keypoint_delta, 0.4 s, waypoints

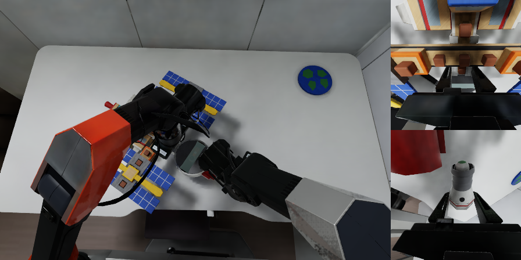R 143 617 91, 28 91 29, 46 -39 80, 50. L -63 618 162, -2 100 -1, 54 2 84, 38. Camera 690, 0 95 32, 100 0 0

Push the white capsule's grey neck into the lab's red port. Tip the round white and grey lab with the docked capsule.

R460501506527481527486516460 L479499529480499473525501534
